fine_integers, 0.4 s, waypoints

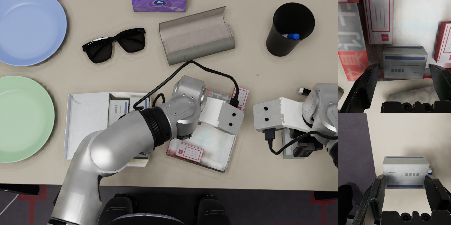R 245 -249 95, -18 0 -98, 98 0 -18, 48. L 297 -42 31, -1 0 -100, -95 30 1, 67. Camera 94 -10 905, 24 1 -97, 3 -100 0
24525,-24939,9524,-21265,-21347,1921,4758,29710,-4154,3125,18536,-25266,-141,6653

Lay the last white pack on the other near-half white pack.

24512,-25006,9524,-21324,-21358,1882,3668,29791,-4261,2786,18529,-25266,-142,6397
